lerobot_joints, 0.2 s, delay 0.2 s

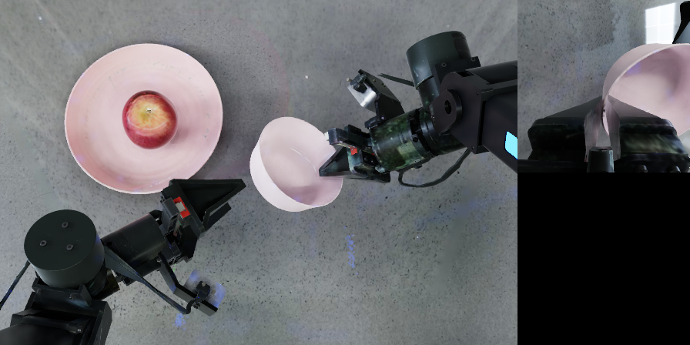R joints 6 124 79 -42 -41 12, 372 -90 95, -6 67 -74, 12 74 66, 3. L joints -14 112 29 61 47 107, 340 39 150, 43 -86 -27, 13 -24 96, 85. Camera 240 12 719, 22 -2 -98, -10 -100 0
{"right_j1.pos": 6.1, "right_j2.pos": 124.0, "right_j3.pos": 79.0, "right_j4.pos": -42.1, "right_j5.pos": -41.4, "right_j6.pos": 12.2, "right_grip.pos": 4, "left_j1.pos": -14.5, "left_j2.pos": 112.0, "left_j3.pos": 29.0, "left_j4.pos": 61.1, "left_j5.pos": 47.2, "left_j6.pos": 107.3, "left_grip.pos": 100}

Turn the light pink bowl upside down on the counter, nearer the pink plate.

{"right_j1.pos": 6.1, "right_j2.pos": 124.0, "right_j3.pos": 79.0, "right_j4.pos": -42.1, "right_j5.pos": -41.4, "right_j6.pos": 12.2, "right_grip.pos": 0, "left_j1.pos": -21.3, "left_j2.pos": 113.9, "left_j3.pos": 34.3, "left_j4.pos": 58.4, "left_j5.pos": 39.6, "left_j6.pos": 107.7, "left_grip.pos": 100}
